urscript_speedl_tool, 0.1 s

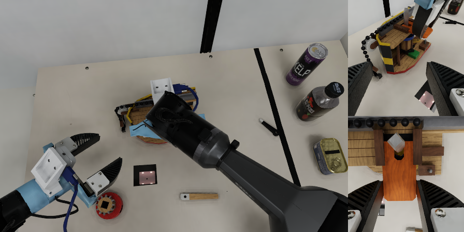R -17 581 209, -3 96 27, 99 -1 17, 43. L -160 555 144, 65 41 64, 70 0 -71, 71. Camera 710, 0 92 39, 100 0 0

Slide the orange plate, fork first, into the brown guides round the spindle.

speedl(in_tool([0.011, -0.001, 0.003, 0.00, 0.00, 0.00]), a=5) # right
rq_move(255) # right
speedl(in_tool([0.000, 0.000, 0.000, 0.00, 0.00, 0.00]), a=5) # left
rq_move(63) # left
